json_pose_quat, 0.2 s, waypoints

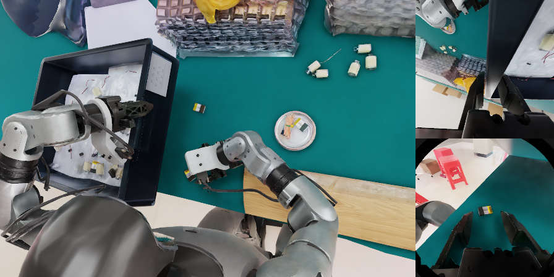R 148 117 26, -37 82 -44, 91 40 -1, 51. L 262 156 219, 39 -27 -88, 7 96 -27, 20. Camera 150 -172 703, 11 36 -93, 9 -93 -35
{"right": {"position": [0.148, 0.117, 0.026], "rotation": [0.446, -0.464, -0.709, -0.287], "gripper": 0.051}, "left": {"position": [0.262, 0.156, 0.219], "rotation": [0.205, 0.008, 0.969, -0.140], "gripper": 0.020}}

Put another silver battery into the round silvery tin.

{"right": {"position": [0.145, 0.120, 0.028], "rotation": [0.448, -0.458, -0.712, -0.288]}, "left": {"gripper": 0.000}}
